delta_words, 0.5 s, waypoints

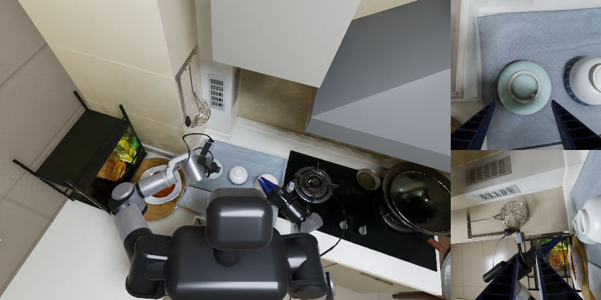R 183 1072 473, -65 -20 74, -29 96 1, 25. L -60 1120 571, 20 84 51, 93 -1 -35, 76. Camera 1225, 1 86 51, 100 -2 0

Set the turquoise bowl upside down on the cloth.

R right 0 tipaway 0 open 1 L left 3 up 31 near 9 tipaway 1 open 1
